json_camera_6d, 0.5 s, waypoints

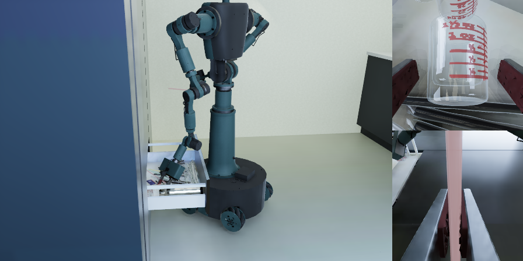R -43 -257 2233, -32 32 -89, 1 -94 -35, 5. L -181 299 1854, -46 88 -14, -62 -21 75, 61. Base. Camera 943, 0 -94 -34
{"right": {"position": [-0.043, -0.257, 2.233], "rotation": [0.946, 0.118, -0.301, 0.007, -0.938, -0.346], "gripper": 0.005}, "left": {"position": [-0.181, 0.299, 1.854], "rotation": [-0.631, -0.431, -0.645, -0.624, -0.211, 0.752], "gripper": 0.061}, "base": [0.000, 0.000, 0.000]}

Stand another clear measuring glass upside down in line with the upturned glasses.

{"right": {"position": [-0.042, -0.256, 2.234], "rotation": [0.944, 0.121, -0.305, 0.007, -0.937, -0.350], "gripper": 0.003}, "left": {"position": [-0.181, 0.299, 1.854], "rotation": [-0.632, -0.426, -0.648, -0.629, -0.206, 0.749], "gripper": 0.035}, "base": [0.000, 0.000, 0.001]}
